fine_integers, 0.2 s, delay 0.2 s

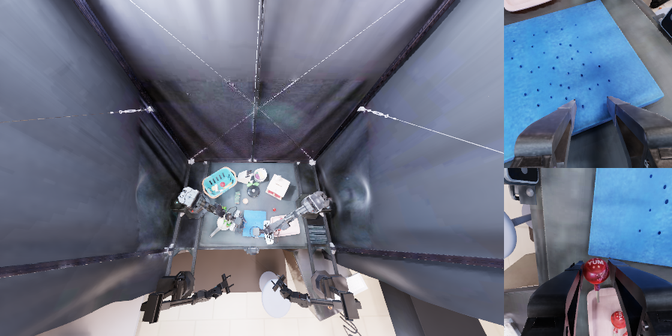R -223 -94 61, -15 13 -98, 99 8 -14, 22. L -149 63 32, -28 -77 -57, -94 35 -1, 32. Camera -252 44 1246, 44 -3 -90, 0 -100 3
-22303,-9415,6101,-20077,-21483,164,2213,-14858,6319,3199,12829,-18624,6856,3173

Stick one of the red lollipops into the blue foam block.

-20928,-6970,8394,-17396,-19652,-2268,728,-14655,6416,2802,13025,-18735,6741,3128
